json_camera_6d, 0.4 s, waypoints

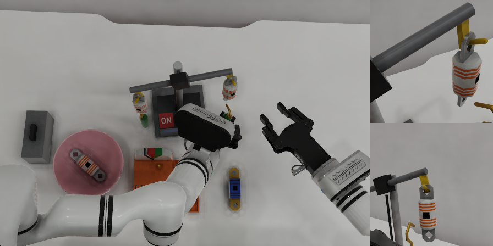R 174 -14 930, -57 -71 42, 81 -55 18, 36. L 82 -5 959, 35 -43 83, 89 44 -14, 17. Camera 1057, 0 -31 -95
{"right": {"position": [0.174, -0.014, 0.930], "rotation": [-0.103, -0.442, -0.891, 0.815, -0.551, 0.179], "gripper": 0.036}, "left": {"position": [0.082, -0.005, 0.959], "rotation": [0.301, -0.788, -0.537, 0.888, 0.437, -0.144], "gripper": 0.017}}

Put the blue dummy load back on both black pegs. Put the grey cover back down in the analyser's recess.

{"right": {"position": [0.174, -0.014, 0.930], "rotation": [-0.106, -0.442, -0.891, 0.813, -0.554, 0.178], "gripper": 0.036}, "left": {"position": [0.090, -0.011, 0.968], "rotation": [0.298, -0.788, -0.539, 0.889, 0.435, -0.145], "gripper": 0.000}}
